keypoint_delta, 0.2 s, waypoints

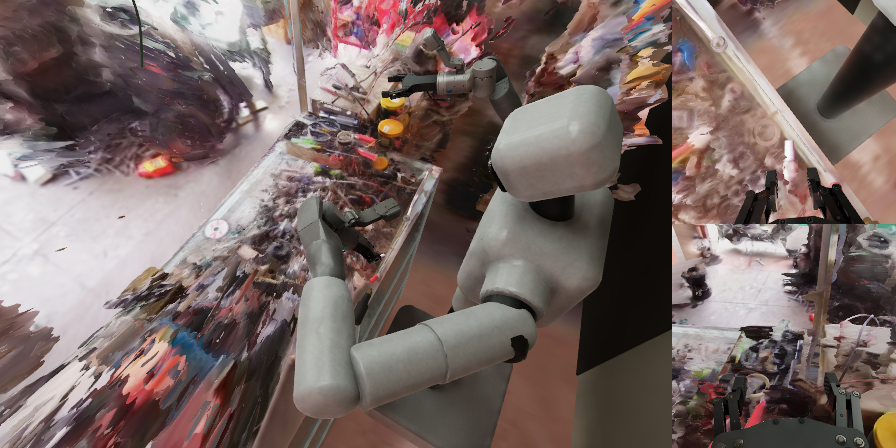R 150 615 944, -92 27 28, 30 1 95, 72. L 96 809 507, 49 83 26, 47 0 -89, 28. Camera 865, 0 80 59, 100 0 0

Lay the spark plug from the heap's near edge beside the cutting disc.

L502503501498500504502500496
